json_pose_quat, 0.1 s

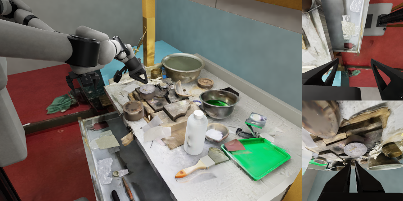R 550 52 331, 49 -16 -86, 34 94 2, 10. L 303 173 289, 0 -1 -100, -100 2 0, 89. Camera 149 -741 839, 39 72 -57, 88 -48 0
{"right": {"position": [0.550, 0.052, 0.331], "rotation": [0.263, 0.170, 0.949, -0.037], "gripper": 0.010}, "left": {"position": [0.303, 0.173, 0.289], "rotation": [0.003, 0.699, -0.715, 0.006], "gripper": 0.089}}

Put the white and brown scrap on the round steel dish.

{"right": {"position": [0.555, 0.062, 0.325], "rotation": [0.274, 0.170, 0.946, -0.041], "gripper": 0.004}, "left": {"gripper": 0.090}}
